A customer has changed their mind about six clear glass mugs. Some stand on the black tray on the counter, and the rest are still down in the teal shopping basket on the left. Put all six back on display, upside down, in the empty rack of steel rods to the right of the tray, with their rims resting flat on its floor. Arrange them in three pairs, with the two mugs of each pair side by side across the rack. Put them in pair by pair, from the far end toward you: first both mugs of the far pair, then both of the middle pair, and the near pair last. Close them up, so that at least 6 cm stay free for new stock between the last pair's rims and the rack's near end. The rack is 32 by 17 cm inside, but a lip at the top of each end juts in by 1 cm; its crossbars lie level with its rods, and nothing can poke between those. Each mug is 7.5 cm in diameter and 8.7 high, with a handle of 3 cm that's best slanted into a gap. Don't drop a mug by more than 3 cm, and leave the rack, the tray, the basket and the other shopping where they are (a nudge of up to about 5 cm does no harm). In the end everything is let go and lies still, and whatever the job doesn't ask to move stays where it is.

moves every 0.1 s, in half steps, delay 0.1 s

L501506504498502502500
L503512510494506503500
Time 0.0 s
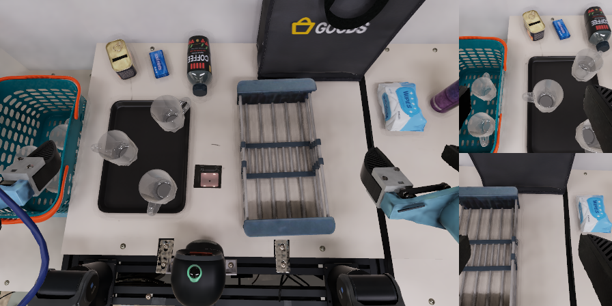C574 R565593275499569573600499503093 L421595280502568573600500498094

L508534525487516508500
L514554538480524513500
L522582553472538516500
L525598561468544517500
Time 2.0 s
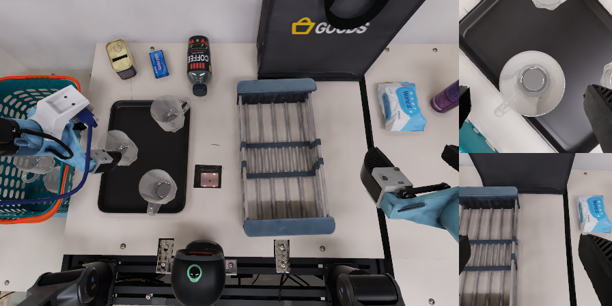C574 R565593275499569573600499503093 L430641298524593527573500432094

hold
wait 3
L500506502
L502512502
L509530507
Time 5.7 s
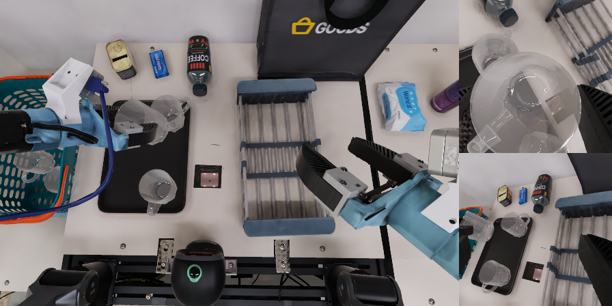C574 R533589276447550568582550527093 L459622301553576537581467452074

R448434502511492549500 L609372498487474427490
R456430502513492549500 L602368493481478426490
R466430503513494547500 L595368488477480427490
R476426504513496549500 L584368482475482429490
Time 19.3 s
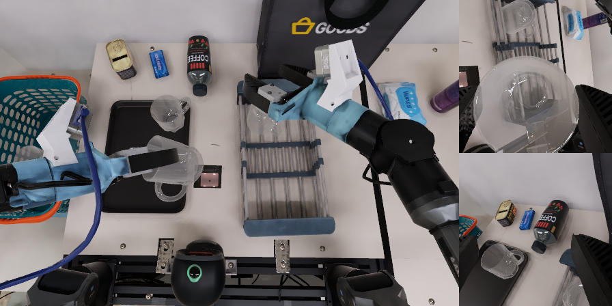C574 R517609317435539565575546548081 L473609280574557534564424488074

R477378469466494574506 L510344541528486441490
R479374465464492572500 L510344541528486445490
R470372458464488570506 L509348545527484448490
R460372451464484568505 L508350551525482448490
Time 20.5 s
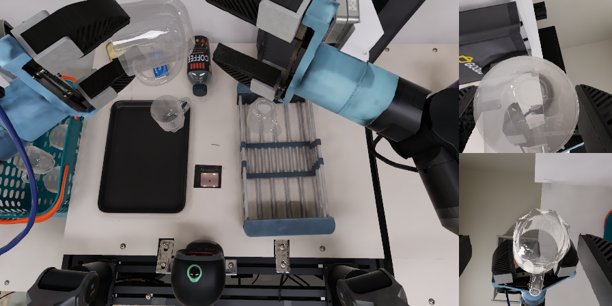C574 R497563303410497543500600508091 L474568305576499565512402484074

R497488492 L508458487509506493490
R499490492 L510460484509506495490
R499490492 L508460485509506495490
R499490492 L508460483509506495490
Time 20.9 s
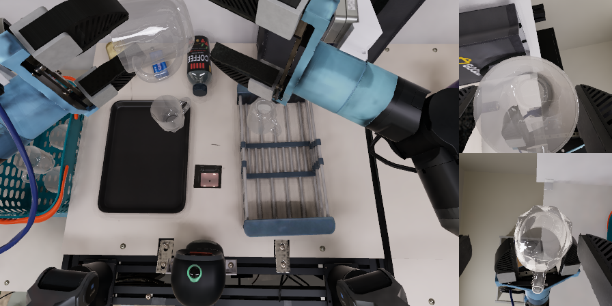C574 R496562303410496544499600507091 L474567306576498565511402484074

R499490492 L508466485507506495490
R501492494 L508478487505504495490
R501494494 L505490491
R502496498 L503496493
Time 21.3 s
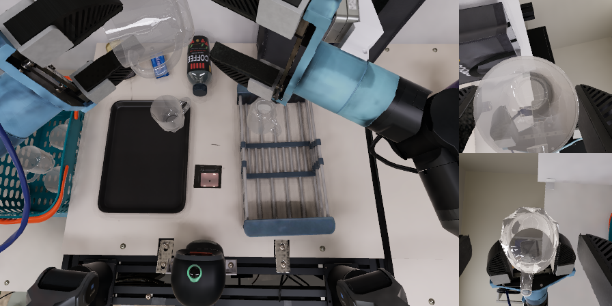C574 R496561302410495543498600507091 L475563305577493563508402480074

hold
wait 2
R493500505
R485500510
R465500523498498498500
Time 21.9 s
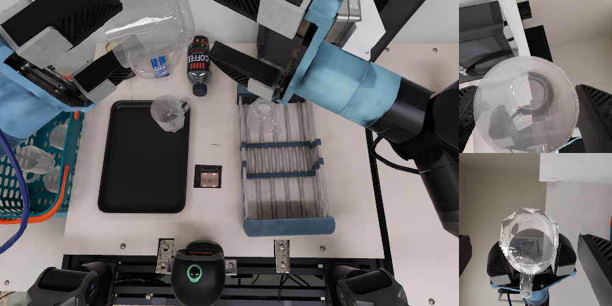C574 R496560302410495543498600507091 L475562304577493563507402479074

R447504538495496495500 L500504502
R444510534495498495500 L498504502
R447516524497500494500 L498504502
R461516512
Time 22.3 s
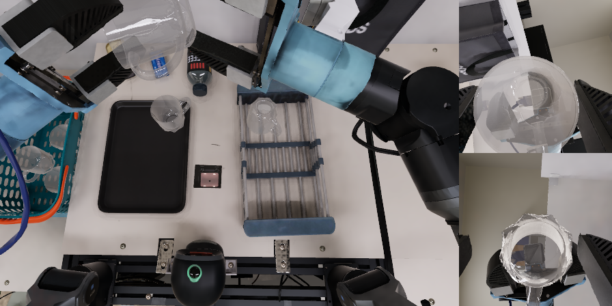C574 R487559305409495540498600506091 L475562304578493563507402480074

R473514508
R487512508499502496460
R493512509499500496460
R497510508499500496460
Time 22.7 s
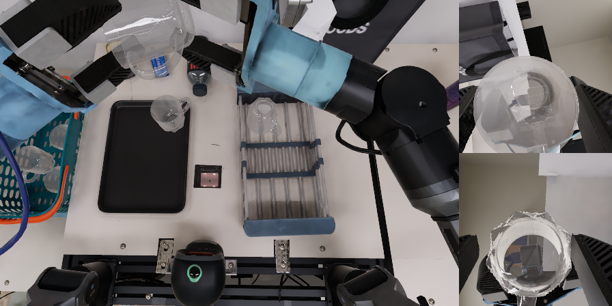C574 R484560305409497540499600506068 L475561304577492563506402479075

R499504506500502498460 L502506502
R499504506500502500460 L502506502
R499504506500502500460 L502506500
R499504506 L502504500501502504520
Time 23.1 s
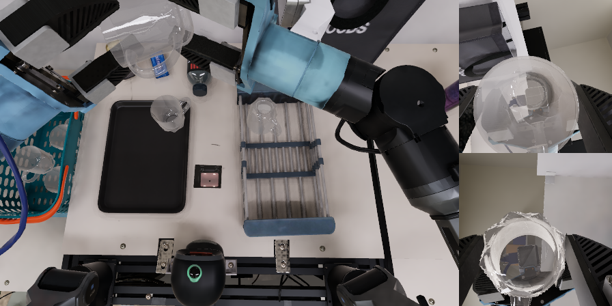C574 R484560305409497540499600506069 L475561304577492563506402479075

R499504506 L502504502500502502520
R499502504 L502504500500502502517
L501504504
R501492494 L499504506
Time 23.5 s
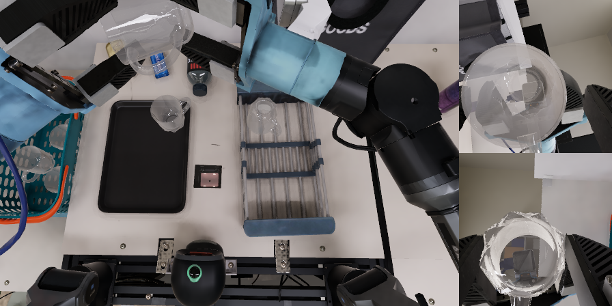C574 R484562307409498542500600506069 L476561303578492562507403479093

R501494492 L497504507
R501494494 L497504507
R503494495 L492504503
R506494497 L488504500
R514496502500500500490 L475508494499500504500
